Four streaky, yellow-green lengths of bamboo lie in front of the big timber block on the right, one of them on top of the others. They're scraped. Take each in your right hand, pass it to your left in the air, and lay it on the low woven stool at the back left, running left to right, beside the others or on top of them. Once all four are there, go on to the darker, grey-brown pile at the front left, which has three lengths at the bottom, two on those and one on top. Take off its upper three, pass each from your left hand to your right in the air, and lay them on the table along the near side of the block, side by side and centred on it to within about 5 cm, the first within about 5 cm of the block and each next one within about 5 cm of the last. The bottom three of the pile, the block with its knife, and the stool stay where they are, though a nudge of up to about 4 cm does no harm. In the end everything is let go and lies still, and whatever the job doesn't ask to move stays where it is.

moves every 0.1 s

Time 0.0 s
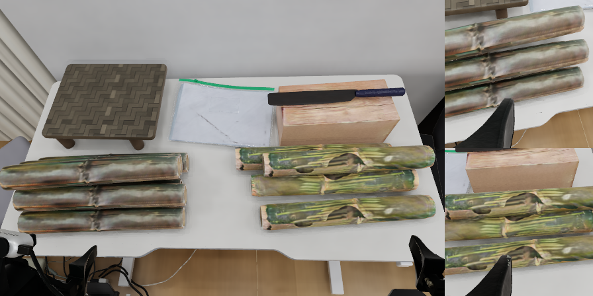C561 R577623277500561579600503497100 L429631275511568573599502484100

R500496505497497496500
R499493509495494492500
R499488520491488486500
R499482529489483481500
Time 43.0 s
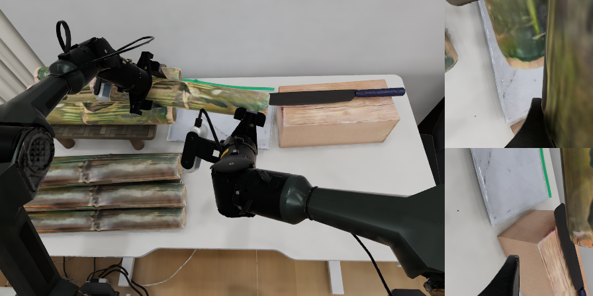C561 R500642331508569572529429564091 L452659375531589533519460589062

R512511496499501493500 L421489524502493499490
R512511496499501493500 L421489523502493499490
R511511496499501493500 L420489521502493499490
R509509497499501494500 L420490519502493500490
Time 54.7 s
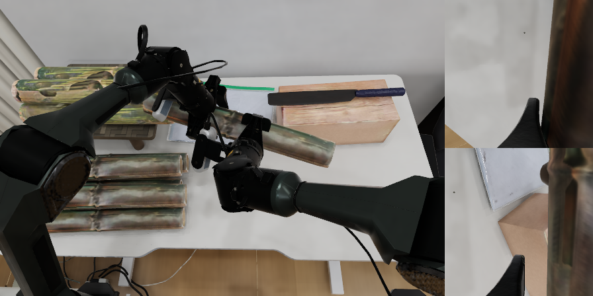C561 R505652336516569570527429564084 L492658349532594509535479591067

R500518528
R499512521
R497505514
R497502509
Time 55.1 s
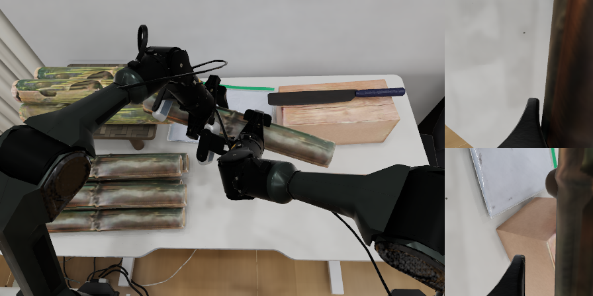C561 R506657341516569570528429564084 L492658349532594509535479591067

R496499506501499502491
R496498504501499502491
R496498503501499502465
R497500502501499501469
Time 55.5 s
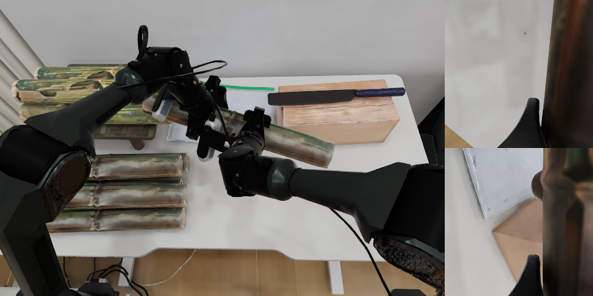C561 R506656343516569571528428563067 L491659349532594509535479591067

R496501500500499501478
R497500500500499501478
R497500500500499501478
R498500500
R498500500 L500499500500500500526
L500498500500500500526
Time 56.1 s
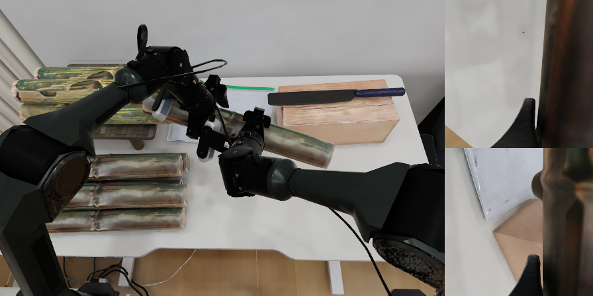C561 R506657343516569571528428564067 L492657350533594510535478591081

L495486498500500500520
R499493500 L488481494
R513495502498498499490 L470468491498500502500
R527500504493496498490 L454459489497499503500
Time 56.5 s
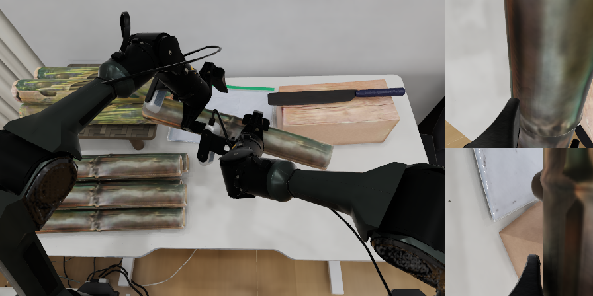C561 R506659342514571569525430567067 L489646350536592514532473591092

R551505503488492498490 L433477485496498504500
R571506504485491499490 L418499482494497505500
R581507503487490501490 L413519475493497505500
R581508502489488503490 L413527470493496504500
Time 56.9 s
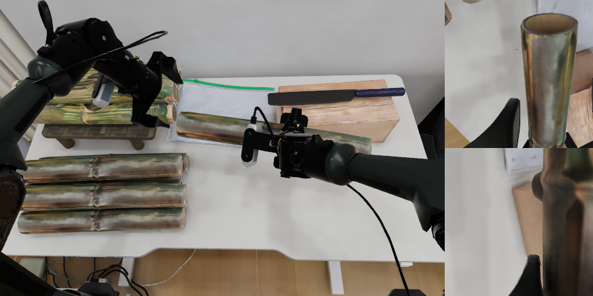C561 R530664341510582557516442580067 L464639348534593517526474593092

R577512508495487505490 L417532465494496503500
R573514515500486505490 L421534464495496502500
R565524525502488505490 L425541463496496501500
R559531532503489504490 L428546463496496500500
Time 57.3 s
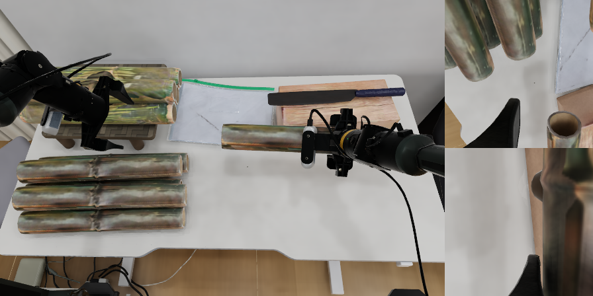C561 R556672344500585553508447585067 L438646340532593519518474595092

R551543532500490504490 L432552463497496500494
R548552528498490504490 L435556463497496500494
R538550522497492505490 L439559462497496500492
R530545517498493507490 L442562462497495499495
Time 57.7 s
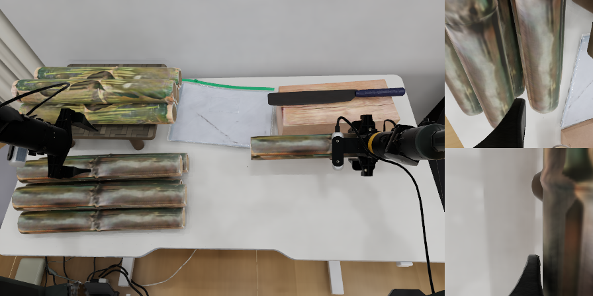C561 R572690349493588547501453588067 L416660332529592525510472595084

R518542513500495507490 L447564457495495499493
R510541512501496506490 L452564454495495498500
R504532511502498504490 L466554456495497498500
R502523512503501503490 L478544459495498498500
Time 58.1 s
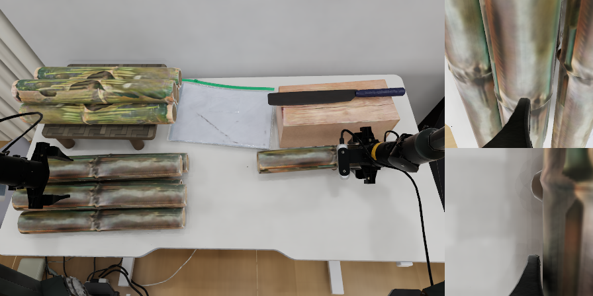C561 R576705348487590542497457590067 L397676323525593527501471596078

R501509512504503503490 L493529470495501497500
R501500512505503503490 L503520479495502496500
R500495511505503503490 L509514485496503495500
R500494511505502503490 L512513486495503495500
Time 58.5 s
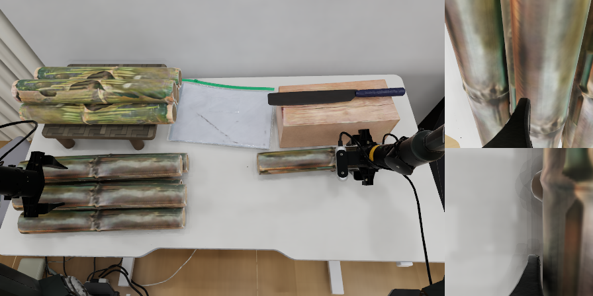C561 R576708349487589543498456590067 L394679321523593528501471596078

R500494510504502503490 L512512485495503495500
R501494509503502503490 L512512485495502494500
R501495508503502502490 L510510487496502495500
R501497505502502502490 L507506491497502497500
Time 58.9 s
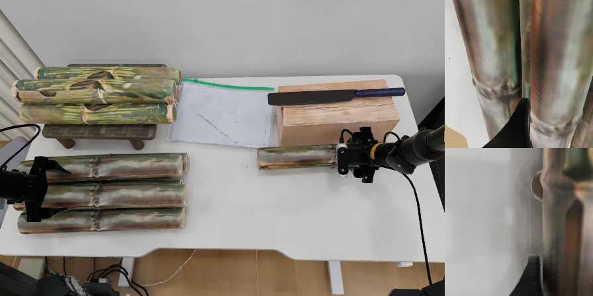C561 R576707351486588546500454589067 L396681318526593525501474597078

R500498502 L505503495498502498500
L503501498
L502500499
hold
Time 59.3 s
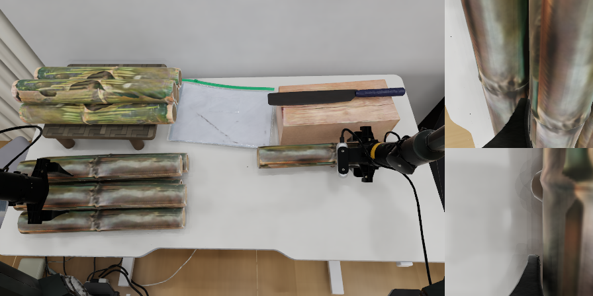C561 R576706351486587546501453588067 L397682317527593523502475597078

hold
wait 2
R500507502500501500490 L502507499500498500495
R500515505500502500490 L504514497500496500495
R499516505 L507524501501496500500
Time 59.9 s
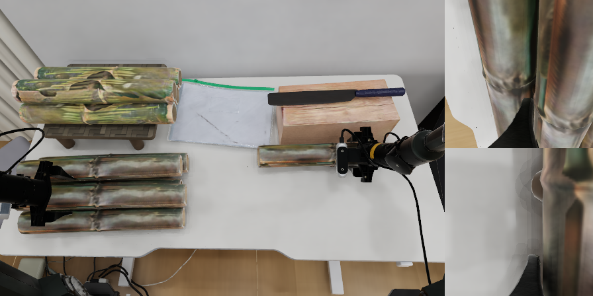C561 R576709352487587547502453588067 L398684315529593523500476597074

R499513503 L508529507501497501500
R498509501 L507532511
R498508499 L507532512
R498507499 L505525509
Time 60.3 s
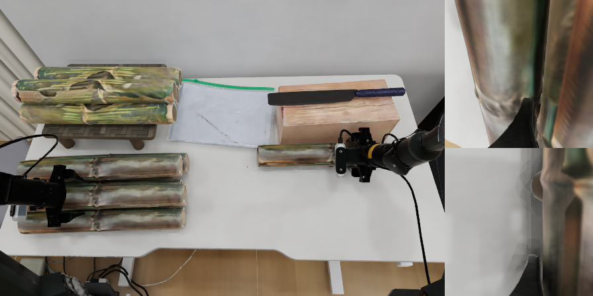C561 R576710353487587547502452588067 L401694318528593524499475597074

R498508499 L504520506
R498508499499500500515 L501512504
R498508499499500500515 L501508502
R498507498499500500512 L500504501
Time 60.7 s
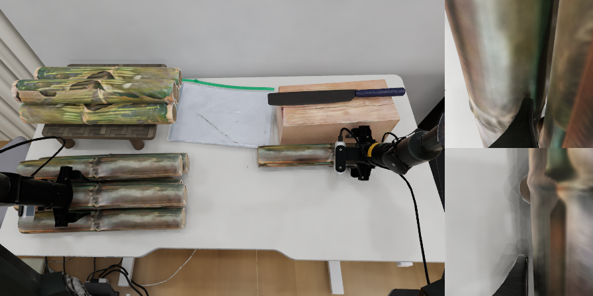C561 R576710355486586550504451587080 L402698319528593524498475597074

R499509493497499499500 L499502500
R501496486497499498500 L500502500500499501471
R504483481497499498500 L500502500500499501471
R501459483499500495500 L500502498499500501479
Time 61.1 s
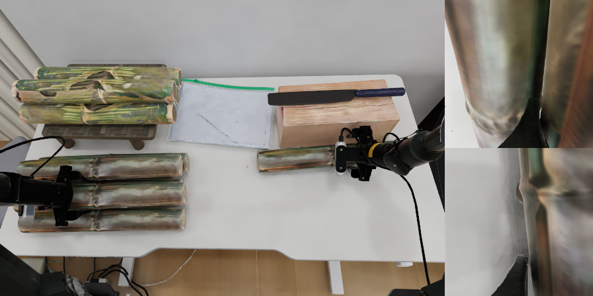C561 R576706353487586550504450587081 L402698320527593525498474597067

R498442486500501492500 L500501498499501501479
R490430495503503490500 L500491499499500501479
R481428498504505489500 L501481501500500500490
R476430493503506490500 L505463509500501500490
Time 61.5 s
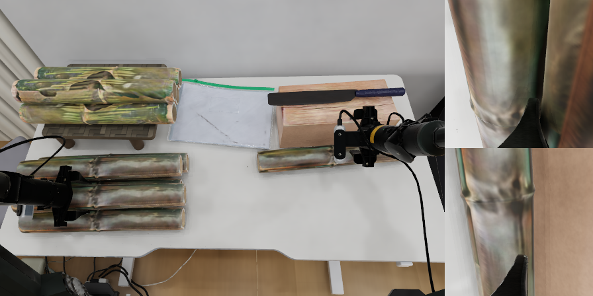C561 R571683355495583556500444583081 L401696319526594523499476597067

R475431487503508493500 L509447519501502499490
R475433478502508496500 L521436535502503498490
R475435472502509498500 L530431545502504497490
R472440462500509501500 L542434549501504498490
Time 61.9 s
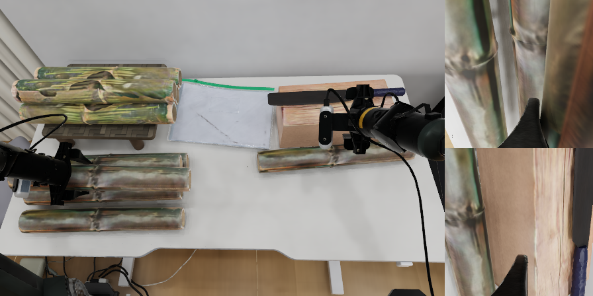C561 R560658352502579562503438579081 L409680329527594522504476597067

R469445457498509502500 L550438549500505499490
R460455453496509503505 L559450547499506500490
R454463452494510504505 L565459546499507500490
R448476460495511503500 L571469542500508500490
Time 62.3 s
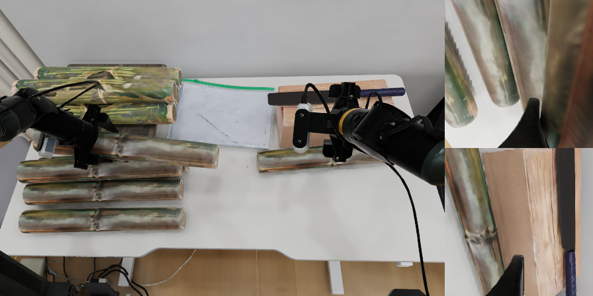C561 R543642339502580560511440579085 L429667343529594517515478596067

R447486468497512500500 L575476538500508499490
R446497479502513498500 L578480531500507499490
R446505487505513496500 L580479526501507499490
R445511491510512496500 L582478519502506499490
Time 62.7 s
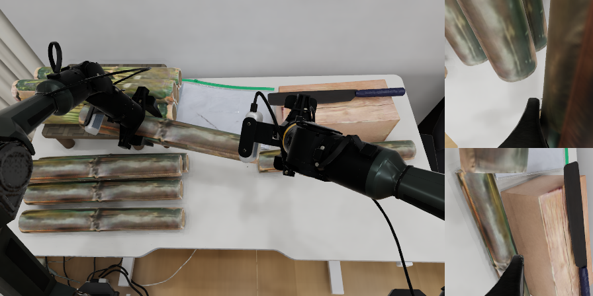C561 R521641333506579561520439577085 L455665350530595511526481595067

R443512493513511497500 L583477515503506498490
R453509494513509498500 L582476508503505498490
R464505495513507499500 L581475504503505498490
R485500498509505499500 L567476501503503498490
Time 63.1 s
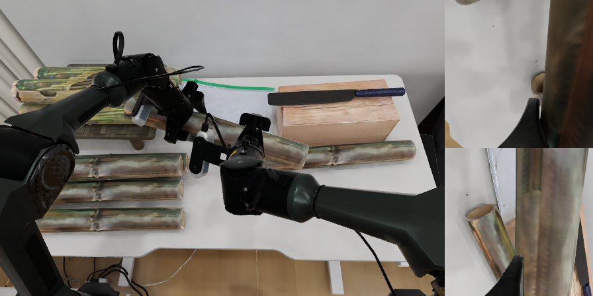C561 R502645330509572569525432569085 L481663349531595507535482592067

R499498501506504498500 L554476500504502497490
R507496503504503497500 L530479503504500497490
R508496504503503497500 L514480506504498497490
R508497504502503497500 L505481510504498497490
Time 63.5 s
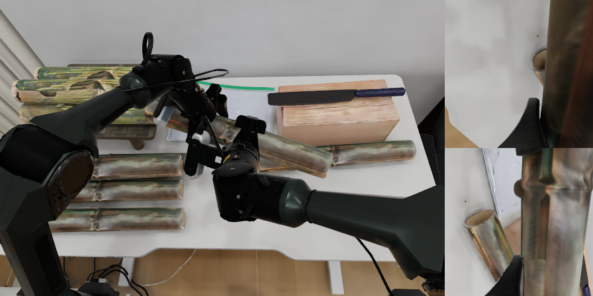C561 R501645330510571570526430567085 L491663346531595505538483591067

R508497504502503497500 L502480510504497497490
R507498503502502497500 L503480510504498497490
R505499502 L503480510504498497490
R502500501 L502482509504498497490
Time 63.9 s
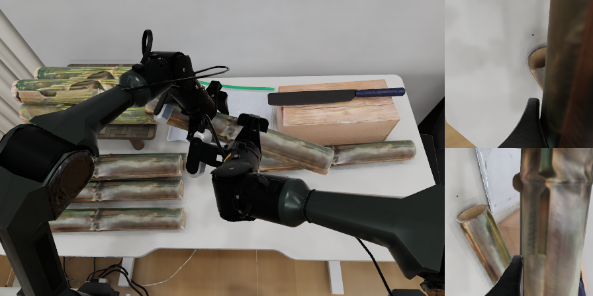C561 R503644330512569571526428565085 L492661348531595507537481591067

L500487506503498498490
L500491503
L500496502
L501498501
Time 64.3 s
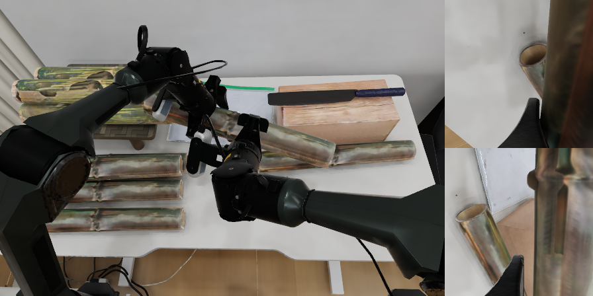C561 R503644330513569571526428565085 L492658349533594509535479591067

hold
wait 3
R503511512500500501500
R506523525501500503500
R506530533
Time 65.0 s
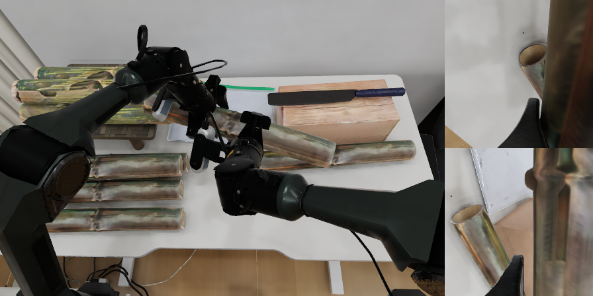C561 R504648335513568572527428564085 L492658349533594509535479591067

R505533534
R502526525
R501519518
R499511510
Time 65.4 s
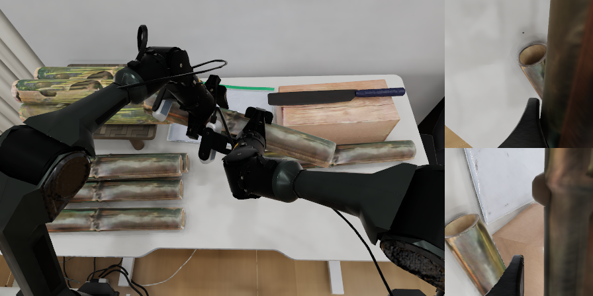C561 R506656343513568572527428564085 L492658349533594509535479591067

R498506506
R497502503500499501489
R497500502500499501489
R497499501500500501464
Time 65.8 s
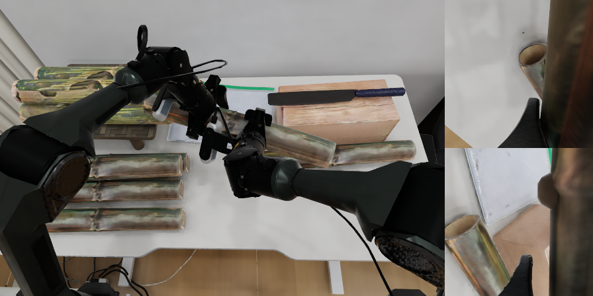C561 R506658344513568572527428564072 L492658349533594509535479591067

R497498501500500501469
R497498501500499501475
R497498500500499501475
R497499500500499501475
R498499500
R498499500 L500500500500500500526
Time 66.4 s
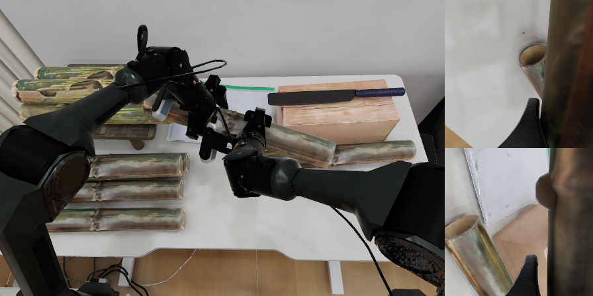C561 R506658344513568572527428564070 L492658349533594509535479591069

R498499500 L500499500500500500526
R499498500 L495488498500500500520
R501494501 L489483495
R513498501497500499490 L471470493497500502500
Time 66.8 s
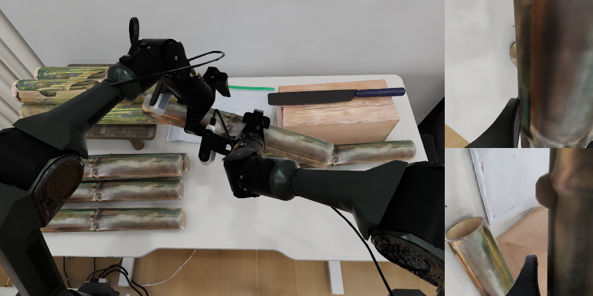C561 R506659343511569571525429566070 L492650350535593513534475591091

R524502500492498498490 L455462493496498503500
R542508498487496497490 L434480495494496505500
R554511496483494497490 L421500498493495505500
R558511493483491499490 L415517495492495505500
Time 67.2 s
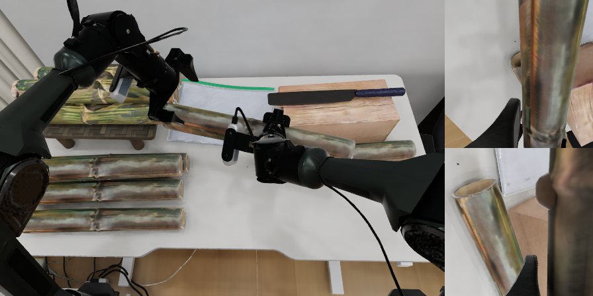C561 R520663342512579560519439577070 L472640351533593514528477593091

R556510491485490501490 L413525491491495505500
R553509491489489504490 L415529486491494504500
R551508494493488506490 L417530483491494503500
R555510499498488506490 L420535481491494501500
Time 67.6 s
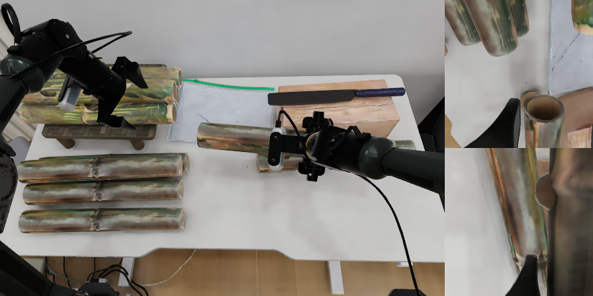C561 R541668338506587548512451587070 L444645351529595512519482596091

R561512503501489505490 L422539481491494501500
R563521504503490503490 L426545481492494500500
R563528505504491501490 L428551481491493500500
R555540501501492503490 L431560481491493500500
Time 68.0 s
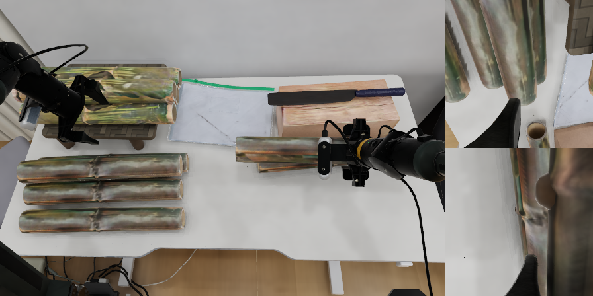C561 R564676337501588548504452588070 L420655348527596510510487599091

R548551495498491504490 L434564481492494500500
R533554487495490507490 L438565478492494500500
R521552482494491510490 L442565475492495499500
R508548486496493510490 L455556475493496499500
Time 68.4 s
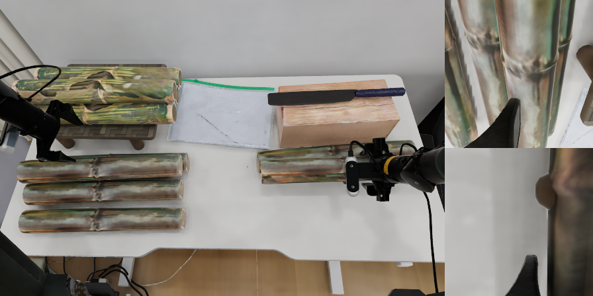C561 R577693332493591541499459591070 L399672345526596508501491600091

R500546491498495509490 L466547476494497498500
R497537497501497506490 L483532481495499498500
R498528503503500504490 L494522485495501498500
R499514508504502503490 L501516487496501498500
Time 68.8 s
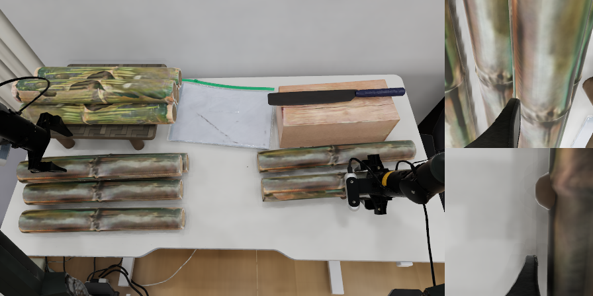C561 R577706328486592536496463593070 L391678343525597509497492600091

R499504510504502502490 L503514488496502498500
R498499508503502502490 L504514488495502497500
R498499506503502502490 L504513488495502497500
R497499504503502502490 L503512490496501498500
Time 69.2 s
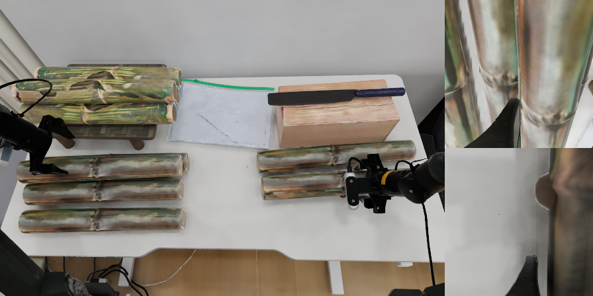C561 R578706329487592538497461592070 L392680341526596506498494600091

R497499504503502502490 L502508492497501499500
R497499503502501502490 L500504495
R498500500 L499501498
R498501499
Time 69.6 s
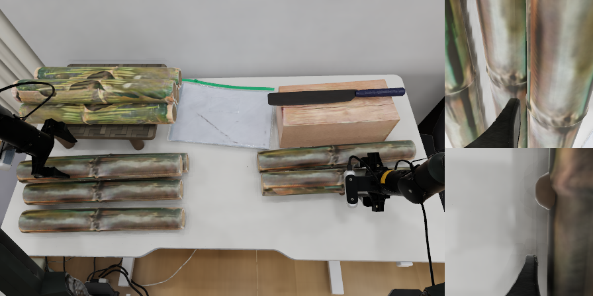C561 R577706331486590540498459591070 L393681340527596505499496600091

R499501498
hold
hold
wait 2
R500508499 L504517499500497500500
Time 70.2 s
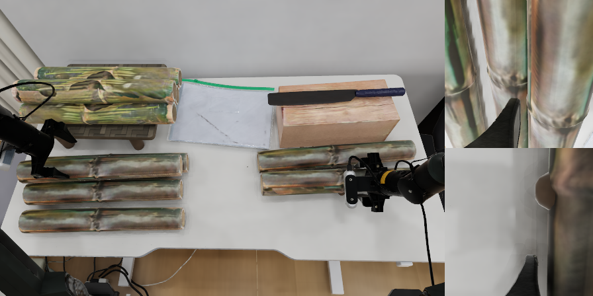C561 R577706330486590540499459591070 L393682339527596504499496600091

R500515500 L508534497500495500500
R500515501 L511545499500496500500
R502511504 L512547504501497500500
R502505507 L511535508
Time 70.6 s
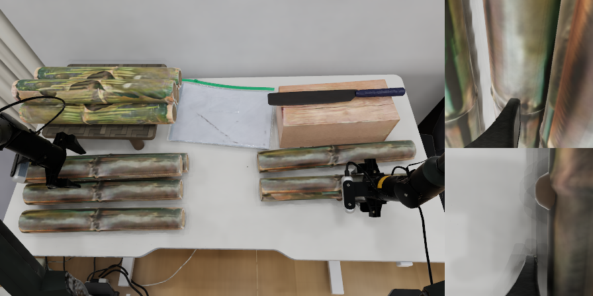C561 R576711328485591538499461592070 L395695338526596504495497600091

R502503508 L510525507
R502503508 L507514506
R502503508 L505507505
R502503508502499499519 L504503504502500500491
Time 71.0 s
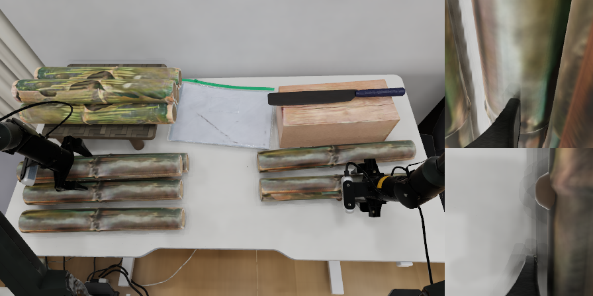C561 R576711329485591539499461592071 L396700338526596504495497600090

R502503508502499499519 L504501503501500500491
R502502507501500499515 L504501503501500500460
R503502502 L504500503501500500462
R505490495 L504500502500500499475
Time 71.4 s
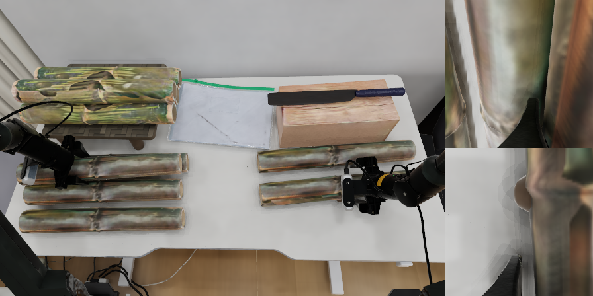C561 R576711331485590541499458591087 L396700339525597506495495600067

R507477489499499499500 L504500500500500499479
R507455497501500494500 L512489501500501499479
R506441506502501489500 L521478502500503499479
R498435514502504486500 L535461502500505499490
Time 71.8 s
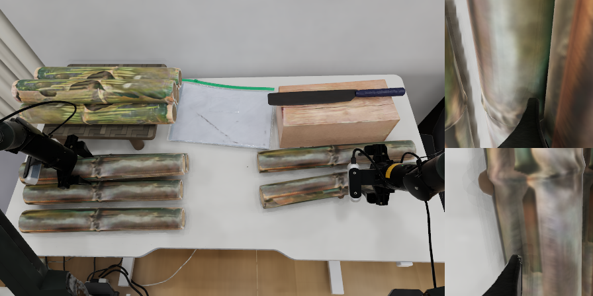C561 R578695334490588546498453588087 L400698339526596504497496600067

R489433519503505486500 L544446503500506499490
R481431517504507489500 L550444513502506501490
R477428514505509492500 L554449521503507501490
R472429503504510496500 L558460528504508501490
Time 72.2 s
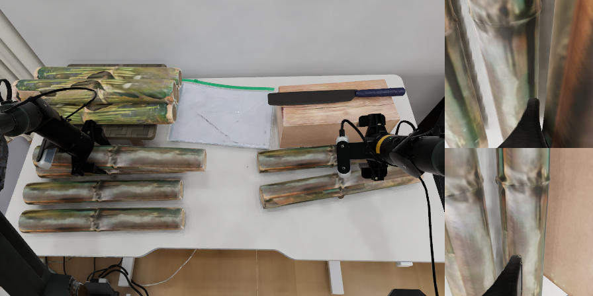C561 R570671342502584554497446584087 L417685341526596502506496600067

R468430495503510500500 L559466533505508501490
R460436484501509503500 L560467534507507501490
R454441477499509505500 L561466533508507501490
R446453473496510505500 L564465528508507500490
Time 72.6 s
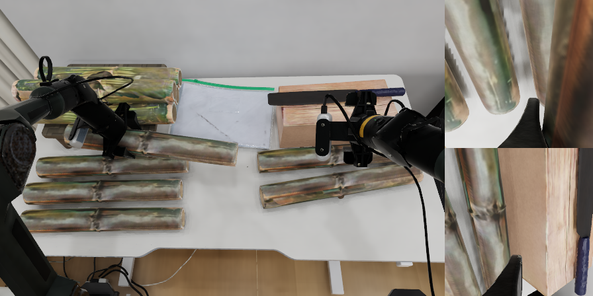C561 R554649340503581558505442581087 L438679349526597503517493598067

R441462471495511504500 L565464524508507500490
R442477475497512501500 L566464519508506499490
R445486480499513499500 L567463515508506498490
R447498488504513496500 L568462511508506497490
